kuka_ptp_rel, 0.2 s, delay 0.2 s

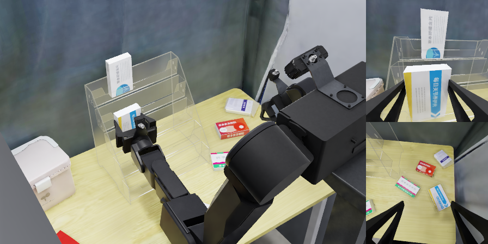R joints 3 17 1 -118 -14 -9 79, 369 -264 207, 57 0 -82, 0 -100 0, 99. L joints 19 -6 -15 70 10 -2 12, 590 136 237, 96 -22 15, -22 -98 1, 78. Camera -417 740 1270, 58 -47 -67, -63 -78 0

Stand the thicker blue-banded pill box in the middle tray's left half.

L: PTP_REL {A1 -0.10, A2 -0.05, A3 0.04, A4 0.12, A5 0.00, A6 -0.04, A7 -0.01}
L: GRIP(73.8)
